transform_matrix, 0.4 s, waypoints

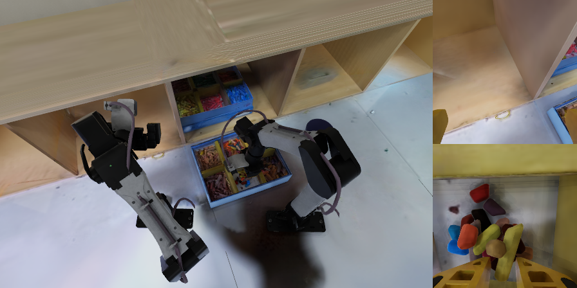R 180 -67 39, -14 12 -98, 93 34 -10, 18. L 192 279 320, 84 2 -55, 2 -100 -2, 94. Camera -177 30 872, 49 3 -87, 3 -100 -2
right matrix: -0.325 0.935 -0.144 0.180 0.932 0.342 0.120 -0.067 0.162 -0.095 -0.982 0.039; gripper: 0.018
left matrix: 0.549 0.015 0.836 0.192 -0.010 -1.000 0.025 0.279 0.836 -0.022 -0.548 0.320; gripper: 0.094

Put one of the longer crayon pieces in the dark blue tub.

right matrix: -0.316 0.937 -0.149 0.179 0.934 0.334 0.123 -0.068 0.165 -0.100 -0.981 0.038; gripper: 0.005
left matrix: 0.548 0.015 0.836 0.192 -0.010 -1.000 0.025 0.279 0.836 -0.022 -0.548 0.320
